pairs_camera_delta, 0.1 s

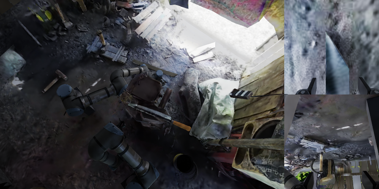R -238 231 1523, -31 -61 73, -93 34 -11, 79. L 174 -122 2054, -1 30 95, -71 67 -22, 70. Camera 1946, 0 -31 -95

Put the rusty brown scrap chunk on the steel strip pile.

R: position x=+0 y=+0 z=+0 rotation rx=+0.0 ry=-0.1 rz=+0.0 grip=-1 | L: position x=+0 y=+5 z=+12 rotation rx=-0.1 ry=+0.0 rz=+0.0 grip=-4
